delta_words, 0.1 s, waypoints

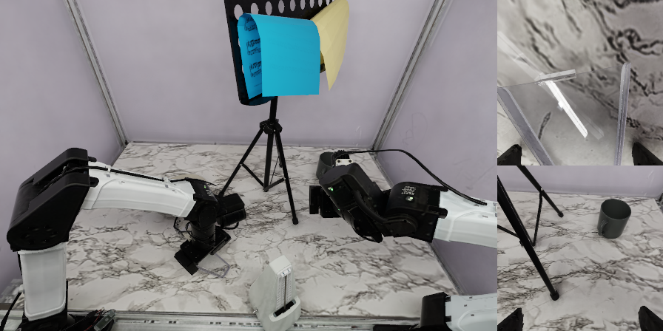R 216 428 417, 1 52 85, 100 -4 1, 94. L -111 617 344, -8 100 4, 65 2 76, 89. Camera 633, 1 64 77, 100 -2 0

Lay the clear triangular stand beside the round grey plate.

R left 24 up 17 near 34 tipnear 5 ccw 2 tipleft 1 L right 1 away 1 tipaway 0 close 12
